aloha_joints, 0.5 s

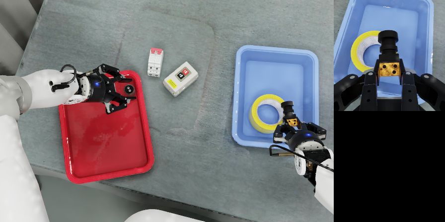R joints -48 -51 78 -99 17 29 26, 459 -258 128, 63 16 -76, 30 -95 4, 30. L joints -84 36 -144 -73 -13 -15 21, 453 200 98, 36 -63 -69, 89 45 6, 52. Camera 118 9 1237, 25 6 -97, 24 -97 0
[-1.474, 0.624, -2.520, -1.272, -0.224, -0.258, 0.359, 0.59, -0.835, -0.884, 1.354, -1.720, 0.291, 0.507, 0.456, 0.34]

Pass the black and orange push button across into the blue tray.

[-1.403, 0.633, -2.511, -1.161, -0.192, -0.331, 0.409, 0.59, -0.727, -0.833, 1.272, -1.607, 0.250, 0.562, 0.395, 0.00]
